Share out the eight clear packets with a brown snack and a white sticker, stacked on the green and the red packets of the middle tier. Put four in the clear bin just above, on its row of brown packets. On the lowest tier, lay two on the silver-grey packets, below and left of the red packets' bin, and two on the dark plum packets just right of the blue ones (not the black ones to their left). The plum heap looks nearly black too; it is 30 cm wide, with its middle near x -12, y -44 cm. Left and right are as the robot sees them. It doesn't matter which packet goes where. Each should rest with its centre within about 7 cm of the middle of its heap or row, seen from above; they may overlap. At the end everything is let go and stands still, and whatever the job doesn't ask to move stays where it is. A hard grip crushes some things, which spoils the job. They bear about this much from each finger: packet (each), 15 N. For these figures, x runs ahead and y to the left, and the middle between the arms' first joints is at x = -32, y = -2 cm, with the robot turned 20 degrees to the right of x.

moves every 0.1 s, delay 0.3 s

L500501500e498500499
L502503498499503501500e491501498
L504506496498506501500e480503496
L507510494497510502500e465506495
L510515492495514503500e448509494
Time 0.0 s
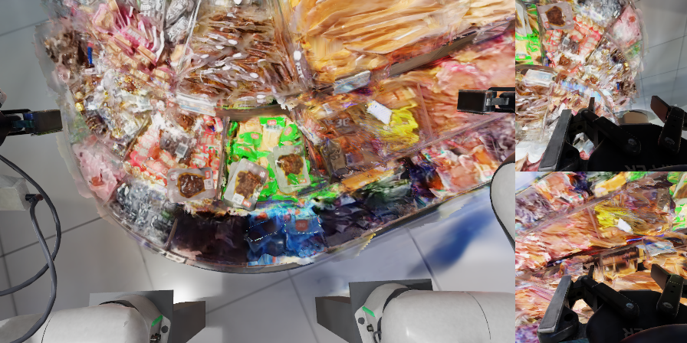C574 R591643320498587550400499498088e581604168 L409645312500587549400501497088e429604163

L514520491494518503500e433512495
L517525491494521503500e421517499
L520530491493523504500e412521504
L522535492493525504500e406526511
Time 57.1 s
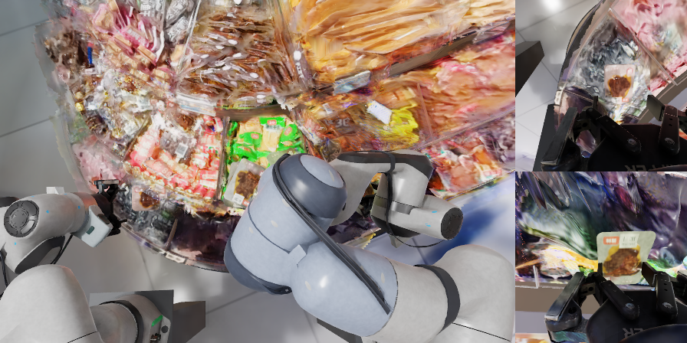C574 R576779314474587541416500446065e508639268 L408764299521594526496474597078e350634205

R502508504503502499500e507499512
R502507503502502499500
R502506504502502499500
R502505503
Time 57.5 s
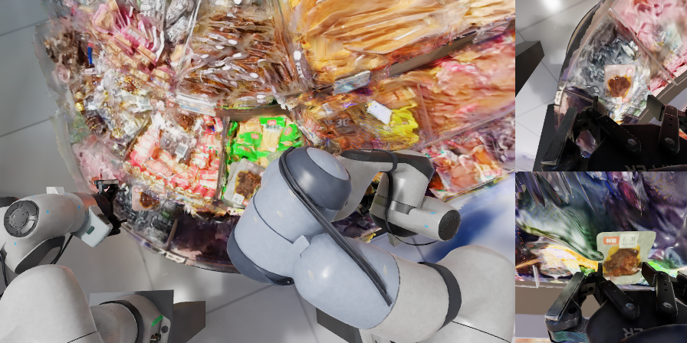C574 R576780315474587543416501446065e510640271 L408764299521594526496474597078e350634205

R501503502
hold
hold
R499498500
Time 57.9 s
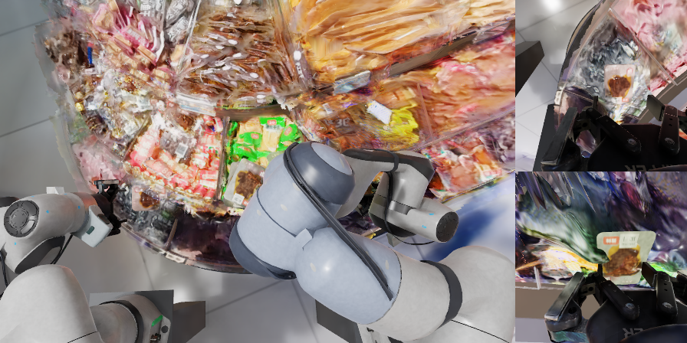C574 R577782316475586544415503447065e511640273 L408764299521594526496474597078e350634205

R499498500
R499498500
R499498500
hold
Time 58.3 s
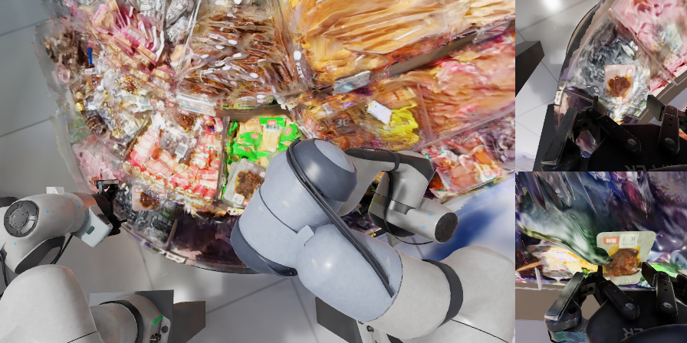C574 R577782316476586545415503447065e511640274 L408764299521594526496474597078e350634205

hold
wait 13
R499500499500500500513
R499500499500500500513
R499500499500500500512
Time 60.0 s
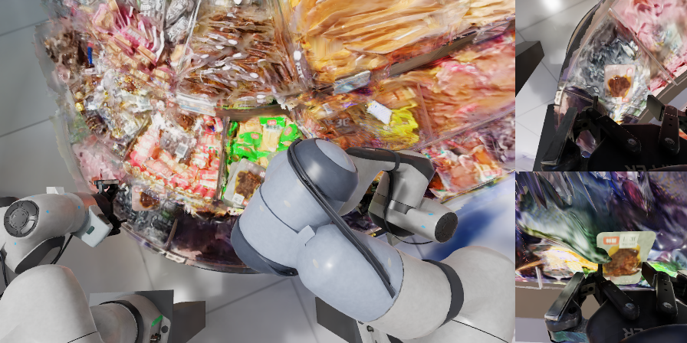C574 R577782316476586545415503448065e511639274 L408764299521594526496474597078e350634205

hold
hold
hold
hold
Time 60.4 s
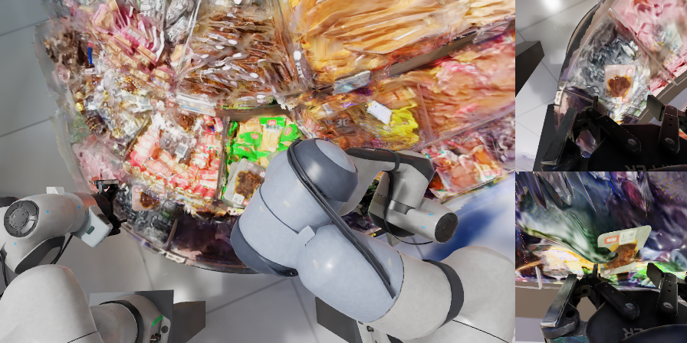C574 R577782316476586545415503447078e511639273 L408764299521594526496474597078e350634205

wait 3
R503487493498501504500
R507473486495503507500
R507453480490506509500
R506438478486509509500
R497429482484511508500
